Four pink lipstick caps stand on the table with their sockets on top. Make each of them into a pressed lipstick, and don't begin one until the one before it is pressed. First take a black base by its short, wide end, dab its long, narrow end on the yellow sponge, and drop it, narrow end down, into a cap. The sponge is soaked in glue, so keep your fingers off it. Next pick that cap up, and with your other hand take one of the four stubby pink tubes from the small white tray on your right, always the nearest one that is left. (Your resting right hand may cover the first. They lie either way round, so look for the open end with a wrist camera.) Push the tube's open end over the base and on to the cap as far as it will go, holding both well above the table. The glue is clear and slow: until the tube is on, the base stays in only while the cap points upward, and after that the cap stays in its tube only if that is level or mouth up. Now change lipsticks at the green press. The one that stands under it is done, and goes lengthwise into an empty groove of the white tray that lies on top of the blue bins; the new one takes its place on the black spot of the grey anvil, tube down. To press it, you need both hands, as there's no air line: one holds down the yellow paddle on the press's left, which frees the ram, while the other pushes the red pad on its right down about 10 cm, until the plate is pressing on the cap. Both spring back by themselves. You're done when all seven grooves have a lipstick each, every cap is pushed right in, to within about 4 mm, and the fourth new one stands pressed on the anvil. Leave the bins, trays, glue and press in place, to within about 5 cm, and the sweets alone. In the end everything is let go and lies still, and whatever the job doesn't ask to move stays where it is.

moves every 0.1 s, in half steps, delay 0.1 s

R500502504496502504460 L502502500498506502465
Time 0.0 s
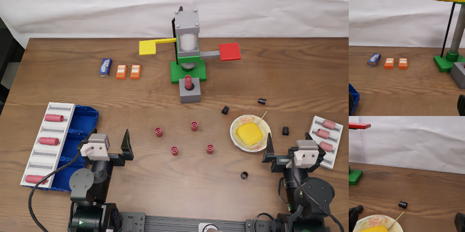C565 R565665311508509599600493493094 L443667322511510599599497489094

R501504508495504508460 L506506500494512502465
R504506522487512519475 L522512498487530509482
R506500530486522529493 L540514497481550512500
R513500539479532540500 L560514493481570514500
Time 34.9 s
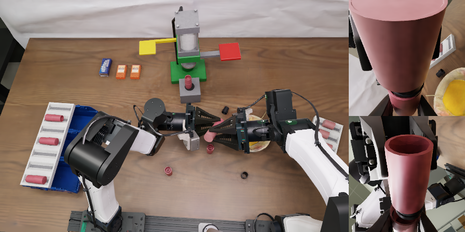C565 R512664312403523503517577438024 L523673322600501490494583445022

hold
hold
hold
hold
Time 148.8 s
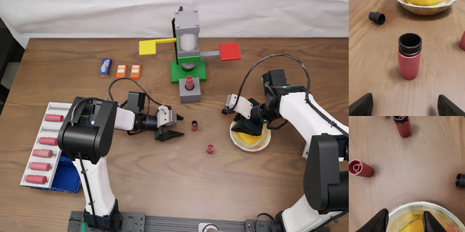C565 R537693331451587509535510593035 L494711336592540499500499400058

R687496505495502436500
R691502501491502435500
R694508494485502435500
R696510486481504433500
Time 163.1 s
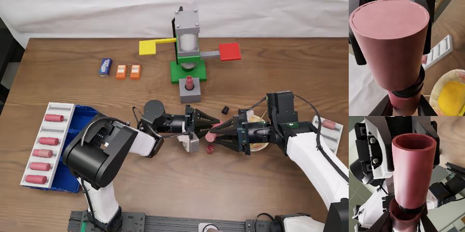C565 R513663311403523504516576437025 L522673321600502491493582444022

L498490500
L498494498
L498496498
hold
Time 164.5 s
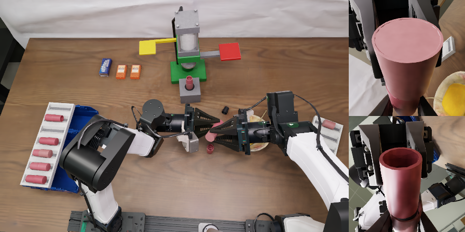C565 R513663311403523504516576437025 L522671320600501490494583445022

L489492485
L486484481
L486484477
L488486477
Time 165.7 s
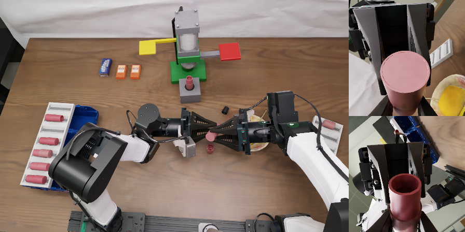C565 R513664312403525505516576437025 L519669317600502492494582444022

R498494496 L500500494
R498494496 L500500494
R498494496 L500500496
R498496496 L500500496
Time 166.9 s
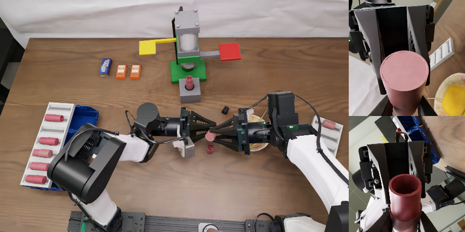C565 R513663312403523506516581443025 L519668317600501491494586450022

R500496498562502493500 L501482508566500495500
R500498500565502491500 L501482508572500494500
R500502502565504491500 L500482506574500494500
R500502504567504491500 L502482506574498494500
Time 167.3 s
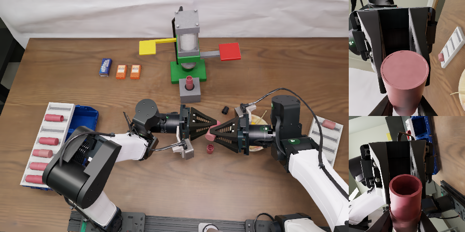C565 R513661311403521513516595473025 L519664318599501490497598480022

R500502504565504489500 L502484504574498494500
R502502506565506489500 L502484504574498494500
R503504508551506490500 L502490504558496495500
R503504508537506491500 L502496506544496496500
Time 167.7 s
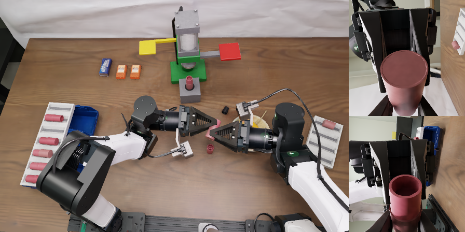C565 R512660311403516520518598508025 L519660318599501489501599516022

R503506508522506494500 L503502508526496498537
R503506508512508495500 L503504508514496499537
R502510506504508496500 L505502510506494500520
R500518502498504496500 L505502518500488500500
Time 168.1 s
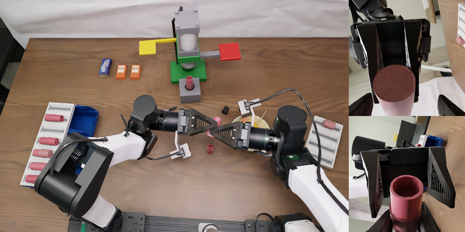C565 R513658312404515524520596522025 L518660316599502486503595530058

R500520500496502496500 L506502522498486500500
R500518500 L506500524498486500500
R500518498 L506500522498486500500
R500516498494502498500 L506500520500488500500
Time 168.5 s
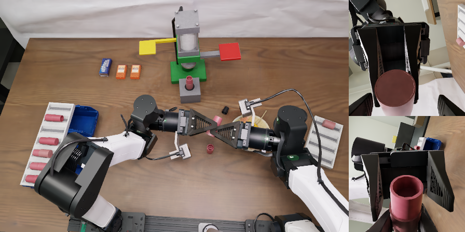C565 R513659313404516525521595522025 L518660316599502485502595530058

R498514498 L503500518500490500500
R498508498 L503500512500494500500
R498504500 L487500507
L470500506
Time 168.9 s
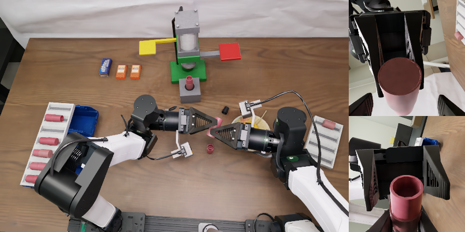C565 R513660313405517526522595521025 L519660318599502490501595530058

R500504502 L447504512492496499500
R502502504500498500500 L427508516484496499500
R507508515512498495500 L436520525458490497500
R510512527523494490500 L453528534437486495500
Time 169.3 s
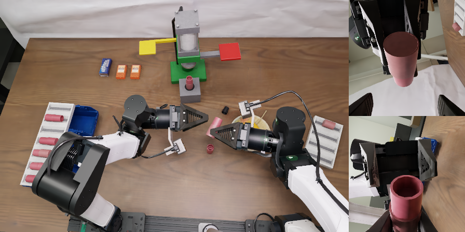C565 R513662313405518526523595519025 L512660323600500496501596529058

R518516549543490484500 L468548547413482495500
R521510566561486481500 L473560560399476494500
R522508574574482478500 L473556568399468490500
R522510572580480477500 L472552573401464488500
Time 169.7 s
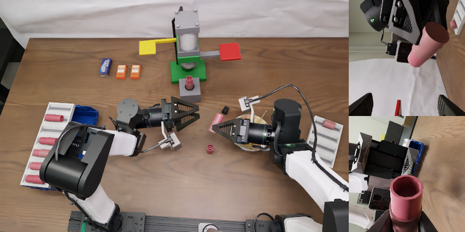C565 R516669320406523526531591530025 L507664330600497506503600496058

R522510574584478477500 L468554575402460484500
R524510574584478475500 L466556577406458482500
R524510576584478475500 L466560577408458477500
R524510578586478475500 L464560577410458475500
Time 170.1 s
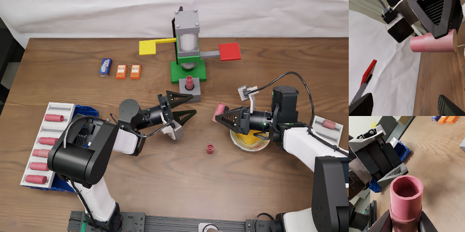C565 R520675332408528526538572558025 L504672340596499526514588454058

R524514578584480475500 L464560577409458471500
R526516578582480475500 L464554579413458469500
R526518578578480476500 L465554583413458467500
R529520582578482476500 L463552585417458467500
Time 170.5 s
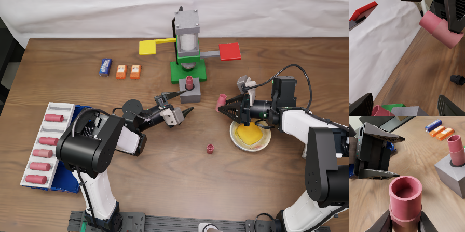C565 R523681343409530528539543582025 L501681350589505545534557425058

R526516574570484476500 L462548581421460466500
R523512564563486479500 L464546577423462466500
R516502545547490486500 L469536565437468471500
R513496531533494491500 L474526552452474474500
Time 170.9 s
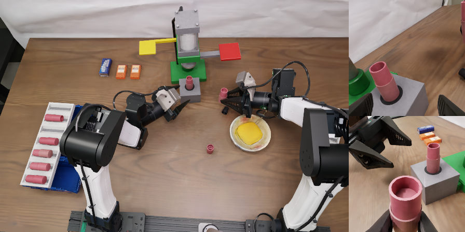C565 R527686353410532530535512593025 L497689360580517557555518418058

R510490521520496496500 L481514536472484482500
R508486519516498499500 L488510523483490489500
R508484519512498499500 L491506515491494493500
R505486516508500501500 L493504513496498496500
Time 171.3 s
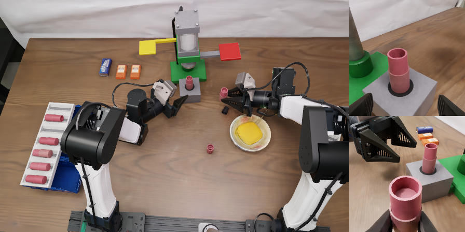C565 R527687354410532531533504594025 L495692364576520561563501422058

R505486516508500501500 L493502511
R505490512 L495502510
R503494508 L495502508
R500494504 L498504504
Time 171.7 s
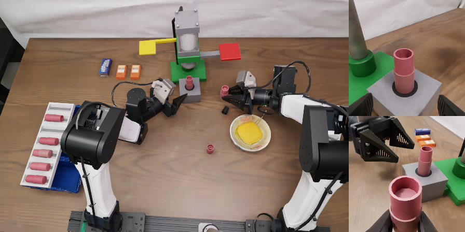C565 R528686356411531532534501594025 L494692366575520562564500423058

R498496500
R498496498
hold
hold
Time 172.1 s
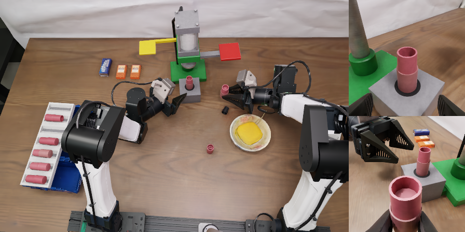C565 R528685356410531532534500594025 L494692366575520563564499423058

hold
hold
hold
L513500509
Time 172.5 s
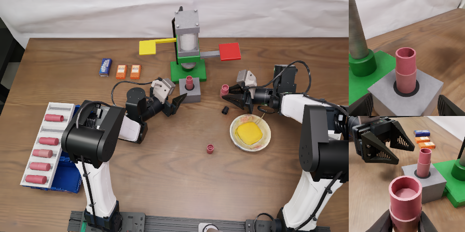C565 R528685356410530532533500594025 L494692366576520562563499423058

L526500518502500498500
L541500533
L552502542
L547508532
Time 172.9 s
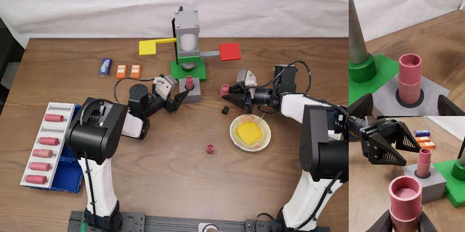C565 R528685356410530532533500594025 L497692370577519561563499422058

L530514520
L513516507
L506508504
L506496504
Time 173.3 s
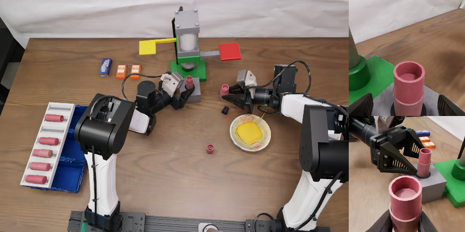C565 R528685356410530532533500594025 L501695373577520561562498422058

L508494503
L508494501
L508496501
L506496500
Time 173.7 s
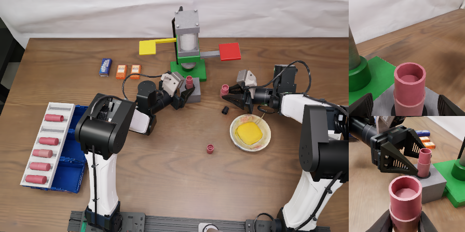C565 R528685356410530532533500594025 L502695374576520561563498422058

hold
hold
hold
hold
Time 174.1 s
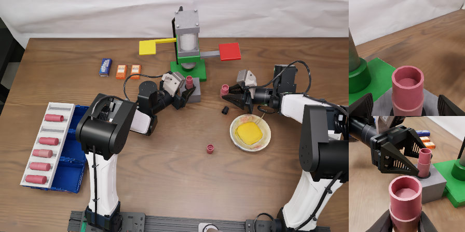C565 R528685356410530532533500594025 L502694374576519562564499423058

hold
L500500500498500500460
L500500500498500500460
L500500500500500500481
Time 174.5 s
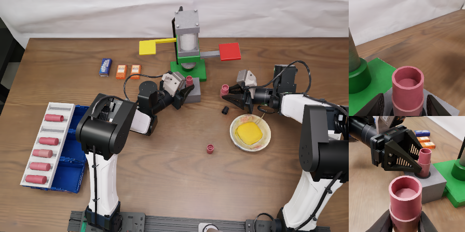C565 R528685356410530532533500594025 L502694374576519562564499423032

L500500500500502500494
L500500500500500500494
L500500500500500502494
L500500500500500502504
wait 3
L498486498502500500500
L494474498504500500500
L464464475
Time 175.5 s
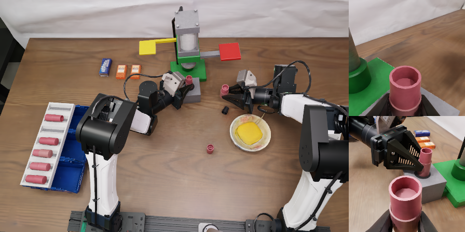C565 R528685356410530532533500594025 L502694374576520562564499423025

L436454453504498498500
L405448439491484493500
L385446443481472487500
R490502505500504502500 L378450450464458481500
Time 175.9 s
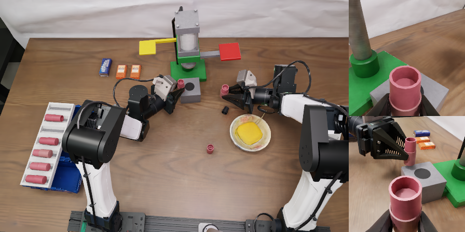C565 R528685356410530532533500594025 L493691367573522565568496426025

R483504509500508502500 L370456456454446476500
R467510519496518504500 L364458461450438472500
R452516528493526507500 L361458463452434472500
R437524537485538511500 L361460465452432472500
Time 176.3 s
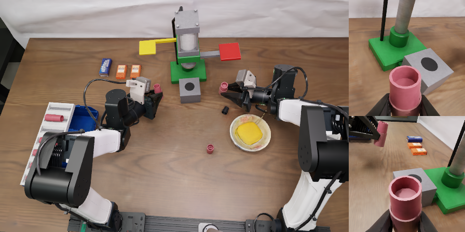C565 R526683359411525539537489592025 L473685360557537574582472451025

R436538547477546516500 L363466463452432472500
R438550557471552516500 L363462467454432474500
R445552567471556514500 L366444477460432475500
R456546572476554506500 L366430485464432477500
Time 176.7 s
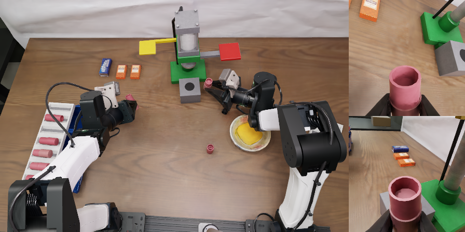C565 R513685364417519553552492585025 L450685351534561571588453498025

R464538579480550498500 L366430483464434477500
R478518578490542495500 L366436481462434479500
R489506567498534494500 L366444481462436481500
R500504546500524494500 L368462481458436481500
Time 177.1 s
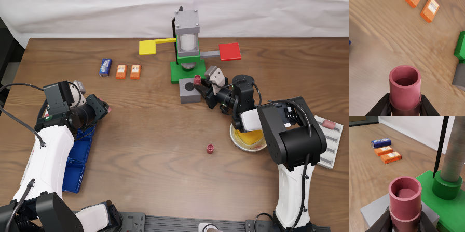C565 R506691372428525565567499574025 L429676345519578560575449542025

R500508530498516496500 L366482475454436482500
R498504522500510498500 L365498471453436484500
R495502518500506498500 L363506471451436486500
R493500517 L363522469451436488500
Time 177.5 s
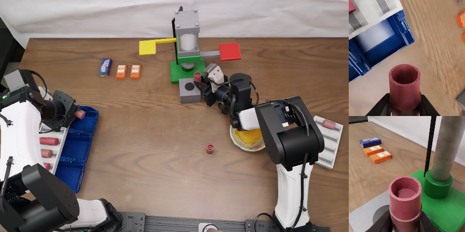C565 R507691374432527569571499570025 L408674339512592538549461578025

R493500517 L361534467449434488500
R495500512 L381546469455444490500
R496504506 L404554474459454491500
R498504504 L442540483476472496500
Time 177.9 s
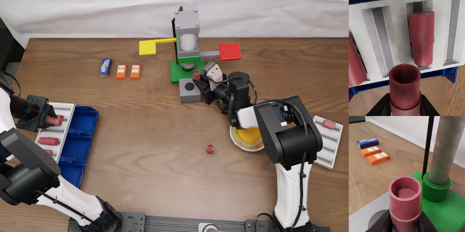C565 R506691376434527570572498569025 L388680335513598514520484597025

L465524491488482499500
L482506495496490502500
L484502497498492502500
L486504495496494502500
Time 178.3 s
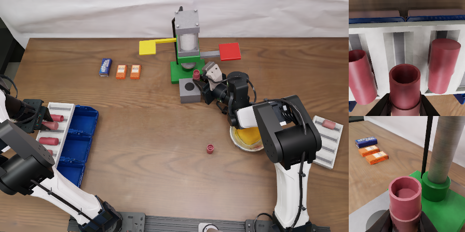C565 R506691377434527570573498569025 L384683333514599508513490599025

L488504495496494502500
L488506495498494500500
L488508495498494500500
L490506497
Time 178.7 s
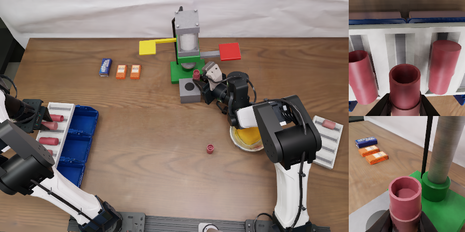C565 R506691377434527570573498569025 L384683333513599507512491599025

L494504498
L496500500
hold
hold
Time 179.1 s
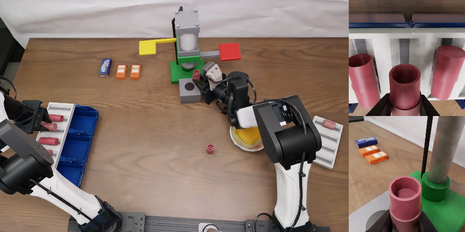C565 R506691377434527570573498569025 L383684333513599507510492599025

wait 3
R490500495500498500500 L504506504498502498500
R477500490500496500500 L508512505
R467500485500494500500 L508520503496504496500
R464502481500492500500 L508524499494502495500
R477508488 L508530497491502493500
R491516493496498500500 L508530497491502493500
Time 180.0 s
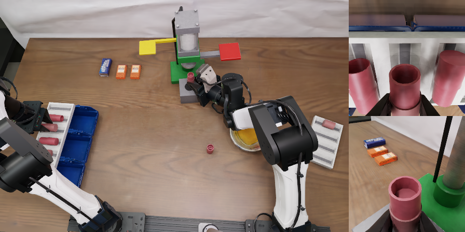C565 R500692374431527567570498572025 L383687333515599505510494599025

R500522496 L506524500494502495500
R502522496496500498500 L506520500496502496500
R502514498 L506512500
R502506498 L506508500
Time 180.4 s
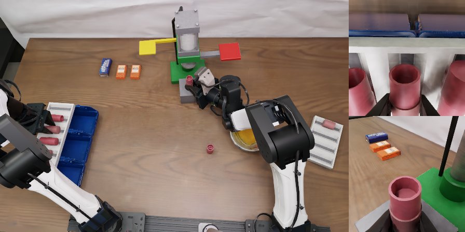C565 R499695373431530566569500572025 L383690332517598501509497600025

L506506500
L506506500
L506506500498502498514
L506506500498502498511
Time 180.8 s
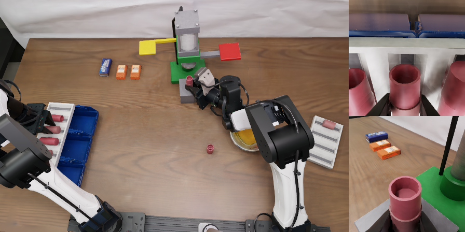C565 R499696373431530566569500572025 L383690332518598501509497600027

L506506500498502498506
L506504500
L506504500
L506504500
R502502498500500500534 L506502500
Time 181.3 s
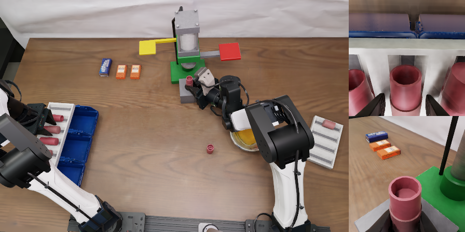C565 R499696373431530566569500572025 L383691332518598501509497600036

R502502498500500500534 L506504500
R502502498498500500518 L504502502
R502504500 L504502500
L504502500
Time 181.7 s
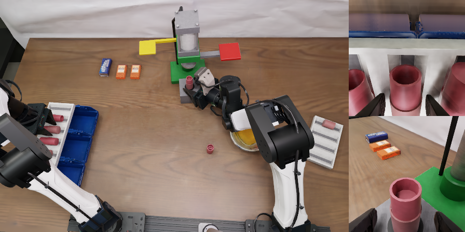C565 R499695373431530566569500572057 L383691332517599500510498599036

L502502500
L502486502504500502500
L500470502508500505500
R515502489 L500438504515500513500
R530500479 L498406504524500520500
R545488458498504500500 L515382511532508525500
R560470445498506500500 L529372516536516529500
R555434439490514497500 L569388531536536529500
